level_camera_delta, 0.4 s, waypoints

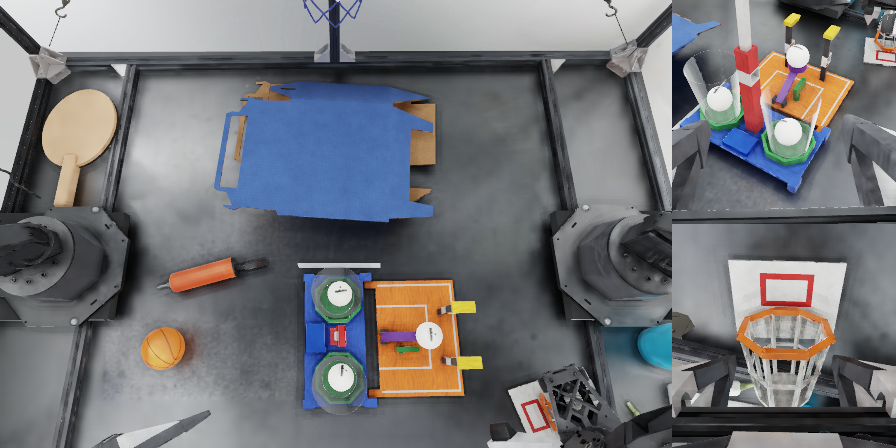R 348 637 -96, 37 92 12, -35 2 94, 80. L -123 454 -114, 80 31 52, 54 -1 -84, 80. Camera 688, -1 96 29, 100 1 0

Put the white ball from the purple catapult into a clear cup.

R470424500504518505501 L500500500500500500501
